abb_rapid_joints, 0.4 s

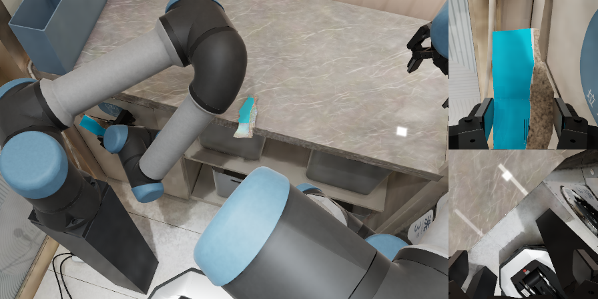R joints -204 -116 115 -89 -91 19, 329 -339 314, -2 -1 -100, -67 -74 2, 85. L joints -228 -12 139 -173 -44 -150, 314 452 -243, 19 85 -50, 98 -17 8, 48. Camera -219 -115 947, 44 14 -89, 30 -95 0
T_ROB_R: MoveAbsJ [-203.9,-116.1,115.4,-88.6,-90.9,18.6], vmax, fine, tool0;
T_ROB_R: g_MoveTo 84.9;
T_ROB_L: MoveAbsJ [-227.5,-11.8,139.2,-172.5,-44.4,-150.0], vmax, fine, tool0;
T_ROB_L: g_MoveTo 48.0;

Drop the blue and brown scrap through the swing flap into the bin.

T_ROB_L: MoveAbsJ [-225.1,-8.8,137.6,-179.8,-39.2,-148.9], vmax, fine, tool0;
T_ROB_L: g_MoveTo 7.9;
